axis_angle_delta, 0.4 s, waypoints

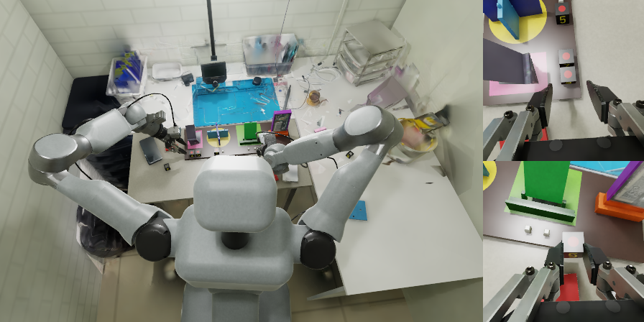R 506 -102 69, 61 7 -79, 30 -94 16, 24. L 479 260 73, 8 -48 -87, -99 -15 0, 41. Camera -187 -14 1140, 50 1 -87, 4 -100 1

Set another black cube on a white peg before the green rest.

right position: 1.7 6.8 -1.8; rotation: 0.72 -0.36 -0.59 14.5; gripper: 0.0
left position: 0.0 0.0 0.0; rotation: -0.06 -0.45 0.89 0.1; gripper: 4.2
